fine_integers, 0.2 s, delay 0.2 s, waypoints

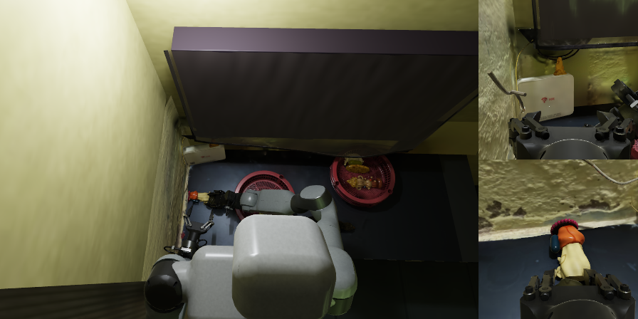R 379 216 16, 15 74 -66, 98 -17 3, 45. L 298 208 204, 95 -16 -26, -16 -99 -1, 89. Camera 18 21 1540, 36 2 -93, 3 -100 -1
37885,21607,1619,-18842,-16005,-8791,4508,29842,20826,20439,24106,-2071,18552,8940

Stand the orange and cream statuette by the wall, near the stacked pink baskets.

38037,21667,1898,-18871,-15966,-8803,0,29843,20826,20440,24105,-2071,18553,8940
